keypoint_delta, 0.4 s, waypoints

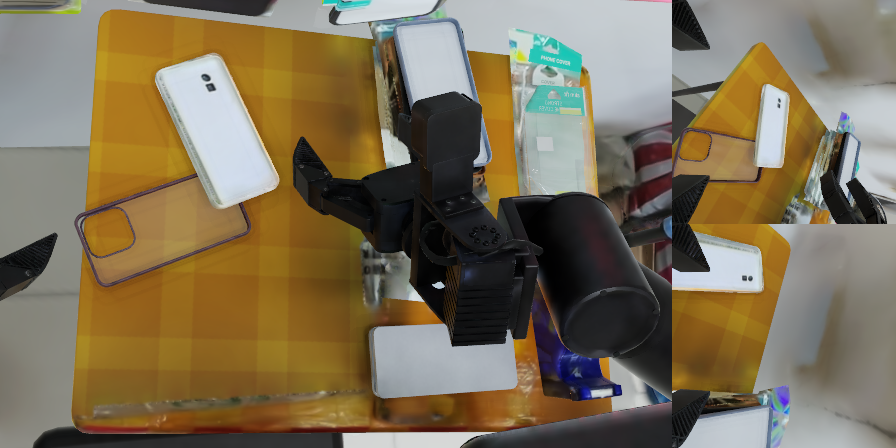R 228 785 267, -22 69 69, 95 0 30, 99. L -64 763 187, 61 62 49, 62 0 -78, 103. Camera 903, 26 94 21, 96 -27 0

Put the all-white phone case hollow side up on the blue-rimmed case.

R405561498490496487473496507 L500500500
